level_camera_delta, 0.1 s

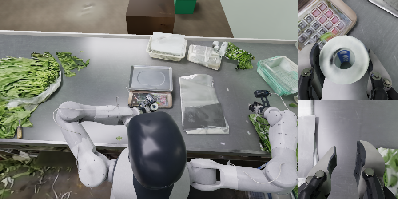R 671 912 497, 0 71 71, 100 0 1, 23. L 43 979 517, 72 47 51, 58 1 -81, 58. Camera 1100, 0 86 51, 100 0 0

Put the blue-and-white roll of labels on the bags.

R500500500500500500501 L568501493501507499484
